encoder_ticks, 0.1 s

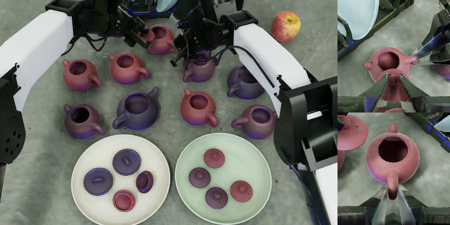R joints 21 151 135 -34 -21 -25, 593 -23 45, 43 53 -73, 79 -62 1, 12. L joints -17 139 122 -29 21 21, 587 56 106, 50 -54 -67, -73 -69 1, 12. Camera -15 -3 724, 52 0 -85, 1 -100 1
2282,3765,3585,1666,1807,1769,12,1854,3624,3441,1721,2290,2285,12

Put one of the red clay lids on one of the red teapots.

2279,3765,3592,1643,1774,1737,0,1852,3630,3448,1719,2281,2277,0
